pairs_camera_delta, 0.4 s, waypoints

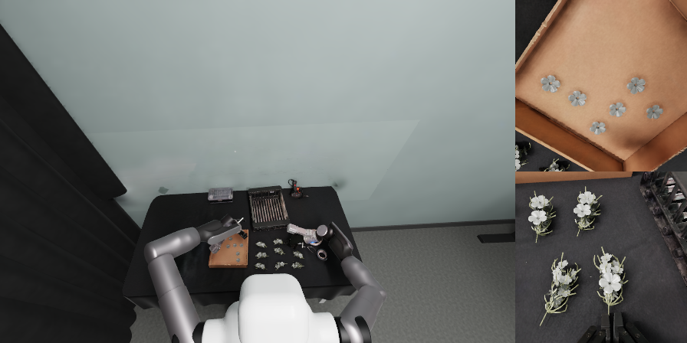R 163 413 1306, -73 36 59, 15 -75 65, 4. L -77 358 1281, 20 50 85, -67 -56 49, 18. Camera 1277, -1 -65 -76

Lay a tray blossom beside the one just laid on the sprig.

R: position x=+0 y=+0 z=+0 rotation rx=+0.0 ry=+0.0 rz=+0.0 grip=-4 | L: position x=+87 y=+12 z=+1 rotation rx=+0.6 ry=+17.4 rz=+20.1 grip=-7
